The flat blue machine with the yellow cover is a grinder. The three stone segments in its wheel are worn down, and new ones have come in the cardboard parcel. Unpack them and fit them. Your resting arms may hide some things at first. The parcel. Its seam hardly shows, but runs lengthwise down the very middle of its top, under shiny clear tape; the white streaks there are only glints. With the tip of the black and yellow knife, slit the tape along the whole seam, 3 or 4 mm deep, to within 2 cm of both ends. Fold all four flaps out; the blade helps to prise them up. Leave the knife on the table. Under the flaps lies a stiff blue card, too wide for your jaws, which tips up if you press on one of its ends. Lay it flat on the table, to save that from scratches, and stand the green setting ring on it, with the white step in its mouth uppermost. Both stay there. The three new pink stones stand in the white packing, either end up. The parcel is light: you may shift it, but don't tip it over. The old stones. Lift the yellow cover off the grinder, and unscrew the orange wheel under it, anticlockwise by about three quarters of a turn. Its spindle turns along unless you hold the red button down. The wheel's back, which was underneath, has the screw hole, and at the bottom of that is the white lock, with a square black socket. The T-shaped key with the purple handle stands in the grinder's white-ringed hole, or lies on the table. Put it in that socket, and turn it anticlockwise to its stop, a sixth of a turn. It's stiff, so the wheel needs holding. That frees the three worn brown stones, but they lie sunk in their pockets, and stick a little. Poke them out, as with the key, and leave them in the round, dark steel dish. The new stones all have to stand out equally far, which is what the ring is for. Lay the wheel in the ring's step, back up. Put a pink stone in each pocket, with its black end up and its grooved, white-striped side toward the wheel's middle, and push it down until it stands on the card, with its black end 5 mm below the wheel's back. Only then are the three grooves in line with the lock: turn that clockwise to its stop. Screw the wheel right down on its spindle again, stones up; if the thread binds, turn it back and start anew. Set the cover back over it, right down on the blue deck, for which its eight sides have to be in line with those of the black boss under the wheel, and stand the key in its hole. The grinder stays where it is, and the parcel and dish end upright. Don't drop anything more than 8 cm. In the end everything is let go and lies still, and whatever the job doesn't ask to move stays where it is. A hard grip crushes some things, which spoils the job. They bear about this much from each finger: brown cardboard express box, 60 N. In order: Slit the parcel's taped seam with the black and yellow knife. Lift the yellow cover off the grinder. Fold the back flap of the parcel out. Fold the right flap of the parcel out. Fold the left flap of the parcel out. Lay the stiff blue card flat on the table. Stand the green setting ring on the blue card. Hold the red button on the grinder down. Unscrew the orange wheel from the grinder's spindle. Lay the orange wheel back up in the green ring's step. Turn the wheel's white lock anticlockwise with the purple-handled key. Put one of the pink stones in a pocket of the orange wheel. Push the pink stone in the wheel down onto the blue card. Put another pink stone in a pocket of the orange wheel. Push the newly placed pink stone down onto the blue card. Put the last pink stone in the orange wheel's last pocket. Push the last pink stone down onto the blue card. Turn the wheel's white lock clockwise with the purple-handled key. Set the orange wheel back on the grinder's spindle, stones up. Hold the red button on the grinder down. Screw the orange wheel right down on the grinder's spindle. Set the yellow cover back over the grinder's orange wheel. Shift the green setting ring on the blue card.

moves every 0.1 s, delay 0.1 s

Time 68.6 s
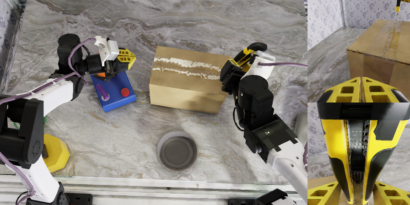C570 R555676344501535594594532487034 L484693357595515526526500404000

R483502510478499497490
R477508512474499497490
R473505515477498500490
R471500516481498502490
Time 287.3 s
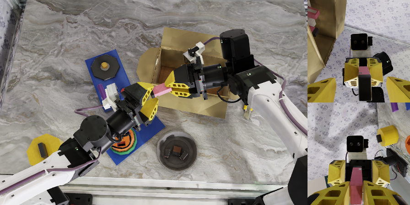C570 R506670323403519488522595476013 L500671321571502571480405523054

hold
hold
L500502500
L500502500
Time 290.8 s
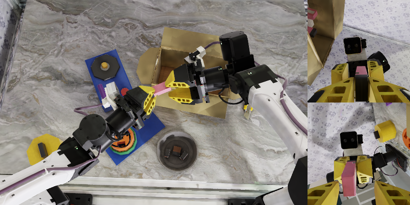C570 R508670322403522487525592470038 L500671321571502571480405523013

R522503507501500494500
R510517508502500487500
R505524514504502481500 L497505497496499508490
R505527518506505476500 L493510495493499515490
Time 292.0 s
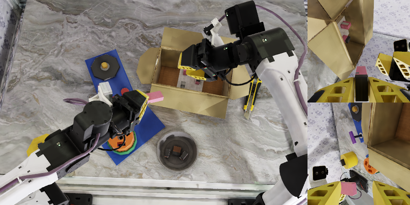C570 R517670336426566510565575489034 L495674317563541566519410538013

R511534521503510469500 L478536489485497533490
R512534521503510469500 L477539489485497534490
R514533521503511469500 L475538488485497535490
R515533522503511469500 L474536487486497535490
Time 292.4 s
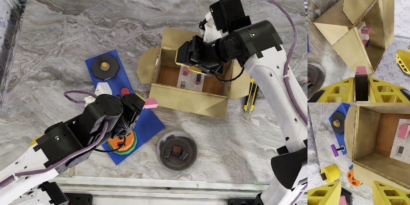C570 R518674341444581519581558491034 L491678314551562560540421547013

R516532521503512469500 L473534487486497535490
R516531521504512468500 L471533487486497535490
R516530521504512468500 L470532487486497535490
R517529521505512468500 L468530486487497536490
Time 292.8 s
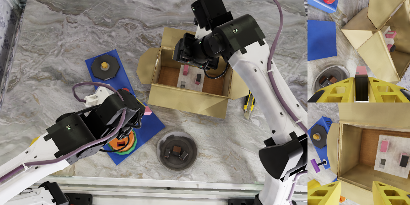C570 R519677347466590528592538489034 L488683312533579553558439555013

R516530523506512470500 L467529485487498536490
R516531523506512472500 L465528485487498537490
R514538519502510477500 L464527485487498537490
R513544514498509481500 L463526485487498538490
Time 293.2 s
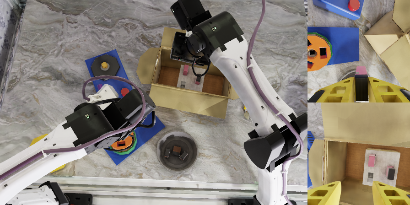C570 R520682353488593536597518485034 L484688310512589544570461560013

R512551508494507484500 L468524488489499536490
R511553504492506485500 L472522491491498533490
R510547501493505487500 L475516493494498526490
R509539500494504489500 L477518494496498521490
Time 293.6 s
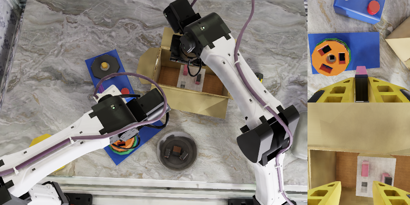C570 R521690355497594533598509482034 L482694309492593536577483562013

R508530500496504491500 L477520494497498518490
R507525502498504492500 L479520495497498517490
R507525502498504492500 L480524495497498516490
R506524502498504492500 L481526495498498515490
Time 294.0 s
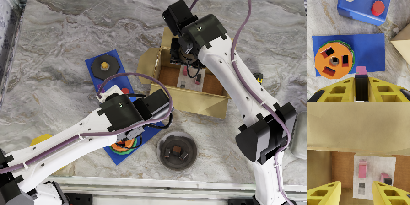C570 R522692354499595531598507482034 L481696309487593534578488562013

R506523503498504492500 L482525495499498514490
R505520503499503493500 L482523496499498513490
R503516502499502495500 L482521495499498513490
R502507501 L480521494498498514490
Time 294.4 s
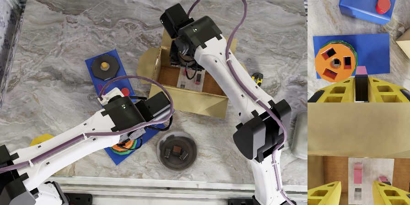C570 R523698354506596528598500479034 L481699309485593534578490562013

R500499502 L479521493498498514490
R499498502 L479519494498498514490
R499498500 L480517494498498514490
L482514495499498513490
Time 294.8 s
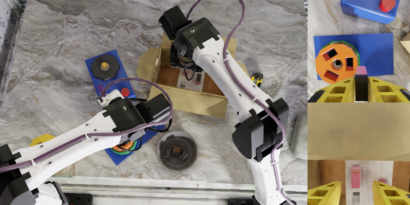C570 R524699355508595529598499478034 L480702308484593533578491562013

L481513495499498513490
L481513495499498513490
L481513495499498513490
L483511495498498512490
L486506495498499509490
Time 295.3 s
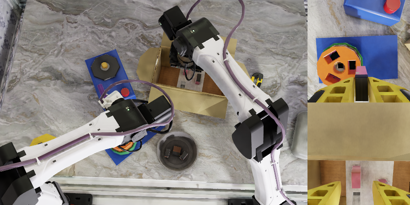C570 R524699355508595529598499478034 L479704308479592533578495563013

L489501495499499506490
L492499496499500504490
L495499497
L498499498
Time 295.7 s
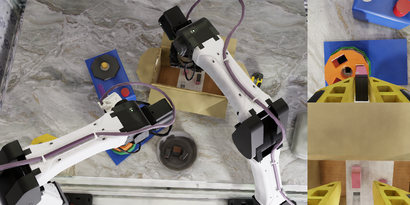C570 R524699355508595529598499478034 L476705307473591533577500563013

hold
hold
hold
hold
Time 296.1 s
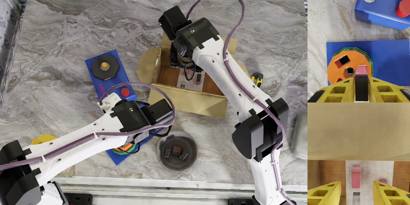C570 R524699355508595529598499478034 L475705307472591532577501563013

L502502500
L502504500
L502506499
L504507500
L505507501
L507508502
L507507503
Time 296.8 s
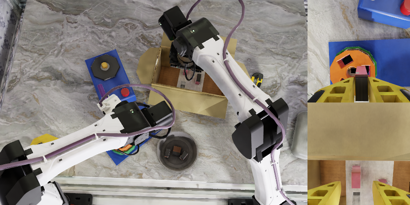C570 R524699355508595529598499478034 L474706306471590531578503563013

L508506504501500497490
L508505504501500497490
L508505504501500497490
L508505504501500497490
L508505504501500497490
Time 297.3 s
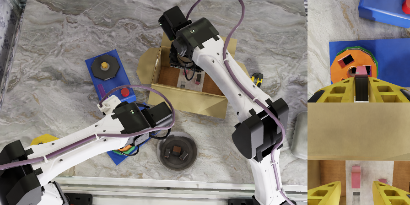C570 R524699355508595529598499478034 L474707306471590531578503563013

L507504503501500497490
L505503502
L503502501
L502503500
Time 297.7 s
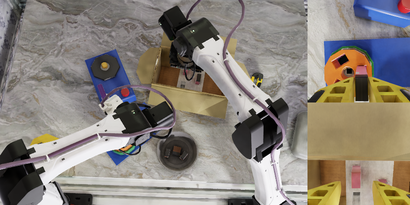C570 R524699355508595529598499478034 L476708307473591532578501563013

L501504499
L500505499
L500505499
L500505499
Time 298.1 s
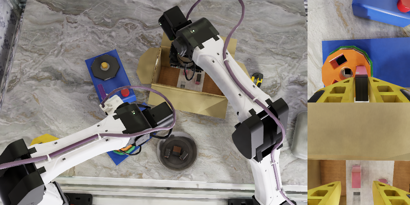C570 R524699355507595529598499478034 L476709307473591533578501563013

L500505499
L500505499
L501503499
L501502499
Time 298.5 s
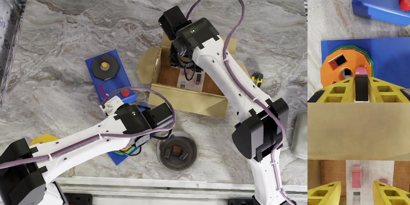C570 R524699355507595529598499478034 L476710307473591533578501563013

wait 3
L502503500500500499490
L503505501501500498490
L504510502
L505514502
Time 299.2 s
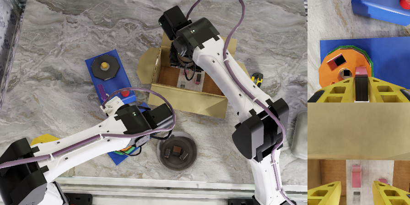C570 R524699355507595529598499478034 L476712307473591533578500563013

L505515502
L504514502
L504512502
L502511501
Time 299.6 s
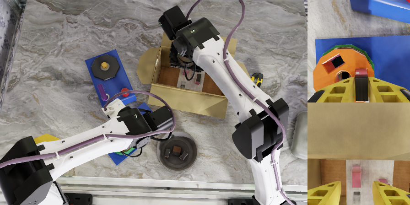C570 R524699355507595529598499478034 L476716307473591533578500563013

L501510500500499499490
L499510499499499500490
L498510498
L497509498
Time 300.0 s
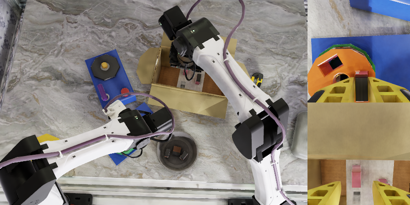C570 R524699355507595529598499478034 L477718307474591533578499563013

L498509498
L498508498
L498508498
L498508498
L498508498
L498509498
L498508498
L498508498
L498508498
L498508498
L498508498
L498508498
L497508498
L498505498
L498502498
L498502498498499501514
L498502498
L496502496498499502511
L494502495497499503500
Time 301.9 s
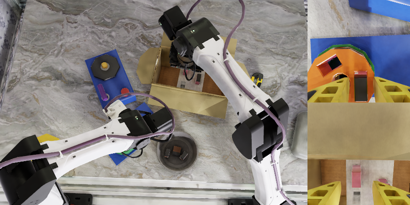C570 R524699355507595529598499478034 L477718307474590534578499563025

L492495494496499503500
L491488493496500504500
L494481495497500503500
L498475498498500500500
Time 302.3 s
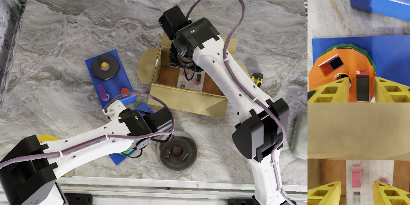C570 R524699355507595529598499478034 L476718307473590533578501563025

L501477500
L500482499
L497480497492500496500
L497475497486500492500
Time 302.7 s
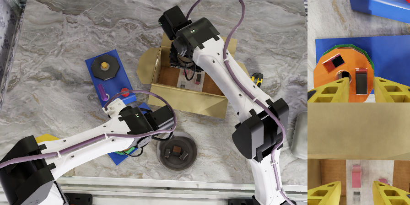C570 R524699355507595529598499478034 L477715307473591532578501563025

L499471499481500487500
L498470499479500485500
L502471499479502482500
L508471499480504480500
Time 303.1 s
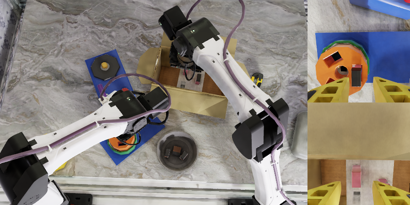C570 R524699355507595529598499478034 L478710309483597517576502565025

L510483500485504483500
L510495499489505487500
L507502496492504492500
L504506497495503494500
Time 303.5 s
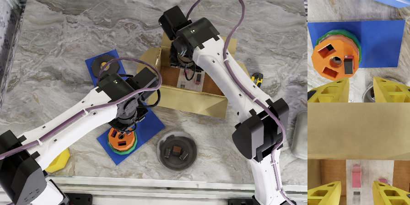C570 R524699355507595529598499478034 L480706310497600505577499564025

L502508500497502496500
L500509501498501497500
L500508501498501498500
L499508501
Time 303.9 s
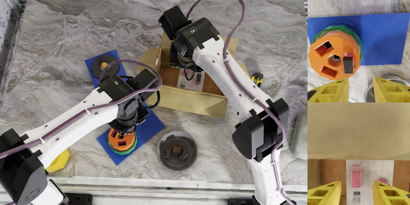C570 R524699355507595529598499478034 L481709309499600502578500563025

L497509500497500499500
L497509499497500499500
L498506500
L499503501
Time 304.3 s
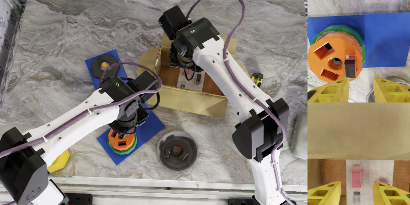C570 R524699355507595529598499478034 L480711308498600500578501562025

L499501502
L499500502
L499500502
L499500502
hold
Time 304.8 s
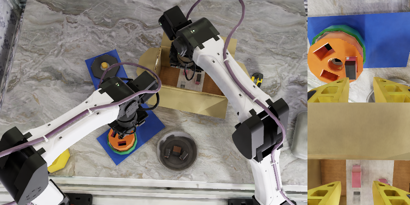C570 R524699355507595529598499478034 L480712308498600500578501563025

hold
hold
hold
hold
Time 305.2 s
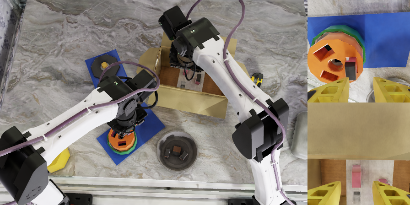C570 R524699355507595529598499478034 L480712308500600499578501562025

hold
L501501502
L501502503
L502503503
L502502504
L502501503
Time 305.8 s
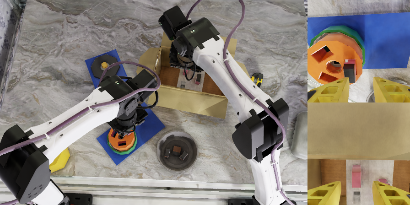C570 R524699355507595529598499478034 L480713309499600498578502562025

L502500503
L501499502
L501499502
L501498502
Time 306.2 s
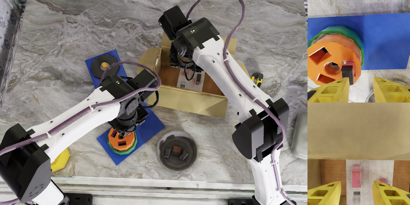C570 R524699355507595529598499478034 L480713309499600498578501562025

L501498501
L501498501
L501498501
L501500501
L501502501
L500504500
L499506499
L497508497
L495510495
L496509496
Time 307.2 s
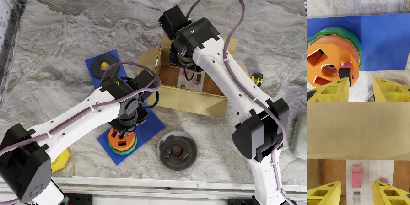C570 R524699355507595529598499478034 L481714309500600499578500562025

L497508497
L497508497
L497508497
L497509497
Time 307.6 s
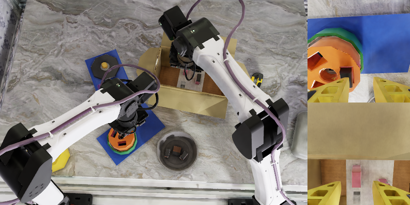C570 R524699355507595529598499478034 L480716309500600499578500562025

L497509497
L497510497
L497510497
L497511496
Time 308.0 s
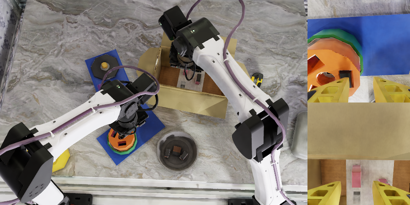C570 R524699355507595529598499478034 L480718309501600500578499562025

L496512496
L496513496
L496512496
L496510496
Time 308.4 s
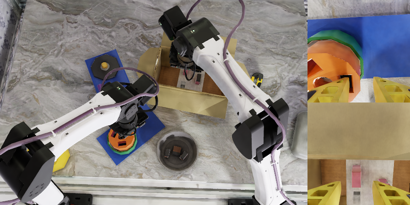C570 R524699355507595529598499478034 L480720309501600500578499562025

L496510496
L496510496
L496510496
L496510496
L496509496
L496509496
L496509496
L496509496
L496509496
L496510496
L496509496
L496509496
R498504503501500501500 L491496490496500504500
R496509506503500502500 L487483485494500506500
R495509506503500502500 L486480484493500506500
R495508507504500503500 L491468493498501504500
R494506508505500503500 L498458505504501500500
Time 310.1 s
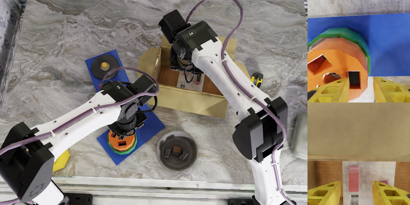C570 R524702354508596527598498478034 L479718308498600497578503562025

R496509504503500502500 L489459515513504501500
R498511502501500501500 L475463520519506504500
R498506502 L461468522524508509508
R497501504503500502500 L455472525527509511508
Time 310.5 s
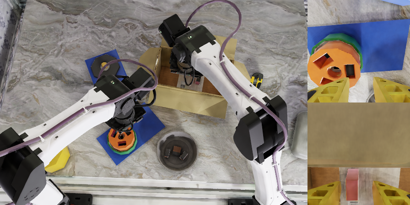C570 R524707353509596527598497478034 L477710312499600506580497560026

R497499504503500502500 L456474529529510512509
R497498504502500502500 L458474533530510512505
R498498504 L459473536531509511507
R498498504 L462473535529508511505
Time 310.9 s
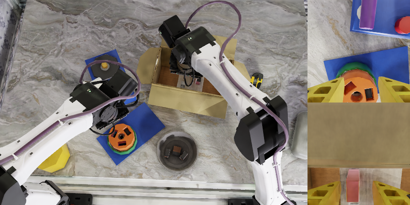C570 R524707353508596527598498479034 L464706318491596527586493551037

R498498504 L469474532526507509500
R498498503 L474477527522506508500
R499499502 L478480523518505507500
L480482519516504507500
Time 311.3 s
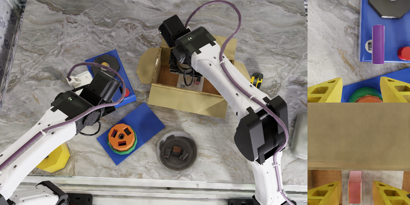C570 R524707354507596528598499479034 L455704324487589544589491544040

L483481517514503506500
L486481514513503505500
L487481513512502504500
L487482512512501503500
